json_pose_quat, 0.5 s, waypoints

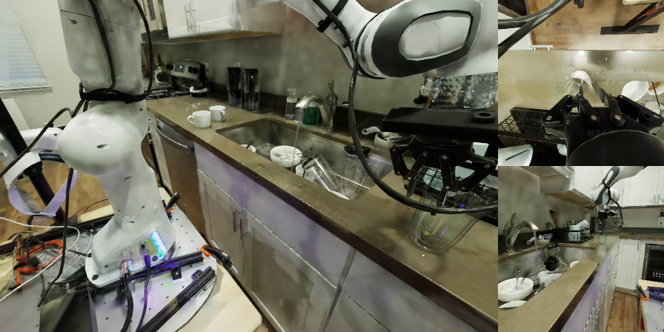R 421 -475 97, 5 -14 -99, 2 99 -14, 42. Camera -36 -495 337, 55 67 -49, 77 -64 0
{"arm": {"position": [0.421, -0.475, 0.097], "rotation": [0.025, 0.009, 0.997, -0.071], "gripper": 0.042}}

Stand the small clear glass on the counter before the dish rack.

{"arm": {"position": [0.420, -0.460, 0.150], "rotation": [0.030, 0.008, 0.996, -0.081]}}
